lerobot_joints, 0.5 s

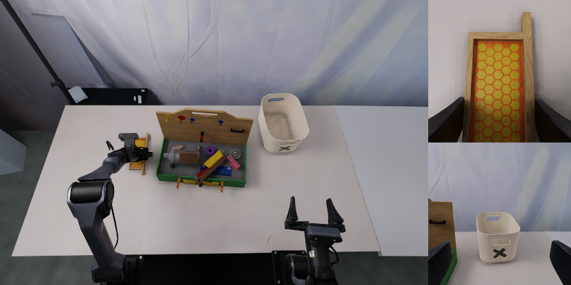R joints -4 0 -11 0 19 -2, 167 -309 288, 100 -9 -1, -9 -100 3, 100. L joints 3 123 -67 -17 12 20, 472 315 16, 49 -1 -87, -1 -100 0, 67. Camera -7 -1 988, 48 -3 -88, -2 -100 2
{"right_j1.pos": -4.2, "right_j2.pos": -0.4, "right_j3.pos": -10.9, "right_j4.pos": -0.1, "right_j5.pos": 18.8, "right_j6.pos": -2.2, "right_grip.pos": 100, "left_j1.pos": 3.4, "left_j2.pos": 122.8, "left_j3.pos": -67.0, "left_j4.pos": -17.3, "left_j5.pos": 12.3, "left_j6.pos": 19.5, "left_grip.pos": 67}

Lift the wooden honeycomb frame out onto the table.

{"right_j1.pos": -4.2, "right_j2.pos": -0.4, "right_j3.pos": -10.9, "right_j4.pos": -0.1, "right_j5.pos": 18.8, "right_j6.pos": -2.2, "right_grip.pos": 100, "left_j1.pos": 3.4, "left_j2.pos": 122.8, "left_j3.pos": -66.7, "left_j4.pos": -17.5, "left_j5.pos": 12.0, "left_j6.pos": 19.7, "left_grip.pos": 89}
